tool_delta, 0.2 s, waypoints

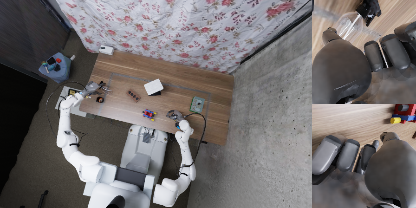R 101 1205 145, -78 63 -3, -50 -64 -58, 10, tips -23 -160 231, -22 -177 230, 0 -139 141, 17 -145 132, 34 -150 121. L -520 1219 394, 5 98 21, 37 -22 90, 83, tips -53 123 236, -54 222 233, -8 139 139, 10 147 132, 30 150 125. Camera 1305, 0 98 20, 100 0 0

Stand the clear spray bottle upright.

R500500500500500500499t500500500i500500500m500500500 L500499523500500500503t500500500i500499500m500500500
